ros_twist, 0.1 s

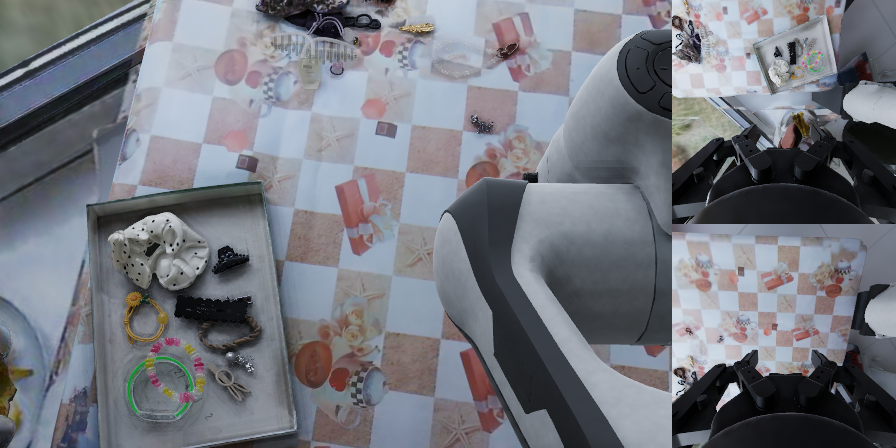R 348 -228 220, 0 0 -100, -100 -4 0, 84. L 335 300 328, 3 1 -100, -100 4 -2, 85. Camera 86 -73 952, 34 5 -94, 14 -99 0

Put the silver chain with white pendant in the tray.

right_twist: {linear: {x: -0.002, y: -0.004, z: -0.003}, angular: {x: 0.00, y: 0.00, z: 0.00}}
right_gripper: {position: 0.084}
left_twist: {linear: {x: 0.000, y: 0.000, z: 0.000}, angular: {x: 0.00, y: 0.00, z: 0.00}}
left_gripper: {position: 0.085}
